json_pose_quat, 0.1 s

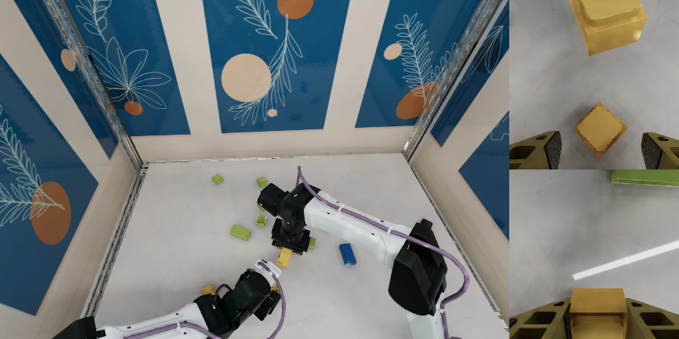R 289 -8 99, 4 3 -100, -37 -93 -5, 30. L 201 58 63, 57 -45 -68, -65 -76 -4, 55. Camera -56 76 814, 68 0 -74, -2 -100 -3
{"right": {"position": [0.289, -0.008, 0.099], "rotation": [0.020, -0.982, 0.189, -0.016], "gripper": 0.030}, "left": {"position": [0.201, 0.058, 0.063], "rotation": [0.120, 0.858, -0.325, 0.378], "gripper": 0.055}}

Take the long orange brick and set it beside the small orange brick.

{"right": {"position": [0.292, -0.013, 0.099], "rotation": [0.000, -0.964, 0.266, 0.001], "gripper": 0.000}, "left": {"position": [0.217, 0.047, 0.090], "rotation": [0.138, 0.845, -0.281, 0.433], "gripper": 0.056}}
